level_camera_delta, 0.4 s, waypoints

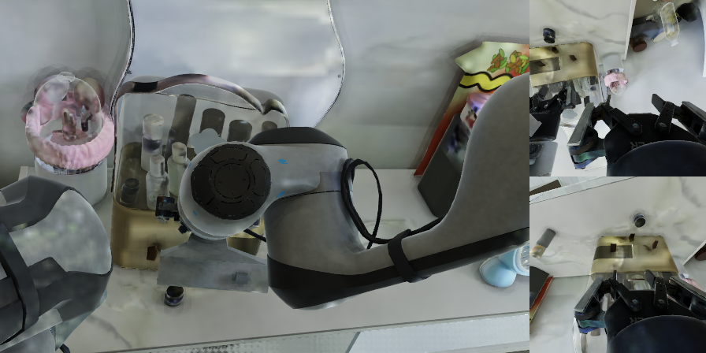R 21 591 551, -3 80 60, -100 0 -6, 67. L -189 507 416, -24 38 90, -97 -19 -17, 88. Camera 751, 13 66 74, 98 -19 0

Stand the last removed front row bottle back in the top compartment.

R502482481500499501499 L500500500500500500500
